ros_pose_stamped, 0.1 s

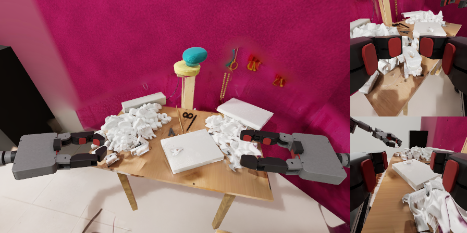R 546 -278 150, 28 95 -12, 96 -29 0, 106. L 606 297 96, 41 -86 -29, -91 -42 -3, 7. Base. Camera 133 -2 668, 76 -1 -65, -1 -100 0
right_pose: {position: {x: 0.5464, y: -0.2783, z: 0.1497}, orientation: {x: -0.601, y: -0.448, z: -0.531, w: 0.395}}
right_gripper: {position: 0.1060}
left_pose: {position: {x: 0.6063, y: 0.2967, z: 0.0959}, orientation: {x: 0.672, y: -0.441, z: 0.507, w: 0.310}}
left_gripper: {position: 0.0072}
base: {forward: 0.0000, left: 0.0000, turn_left: 0.000}

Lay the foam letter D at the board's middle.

right_pose: {position: {x: 0.5464, y: -0.2782, z: 0.1497}, orientation: {x: -0.601, y: -0.448, z: -0.531, w: 0.394}}
right_gripper: {position: 0.1057}
left_pose: {position: {x: 0.6140, y: 0.2442, z: 0.0961}, orientation: {x: 0.669, y: -0.447, z: 0.503, w: 0.316}}
left_gripper: {position: 0.0000}
